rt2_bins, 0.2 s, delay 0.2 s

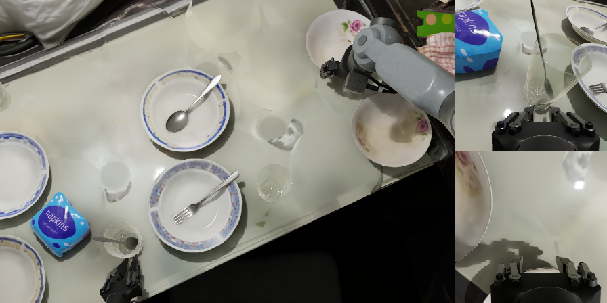R 677 -228 38, 23 5 -97, 31 94 13, 57. L 260 315 23, 74 -12 -66, 13 -94 31, 25. Camera 137 96 1249, 29 -2 -96, -8 -100 0

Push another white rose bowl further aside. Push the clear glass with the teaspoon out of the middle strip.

0 136 125 128 127 126 129 96 152 131 128 130 130 141 185
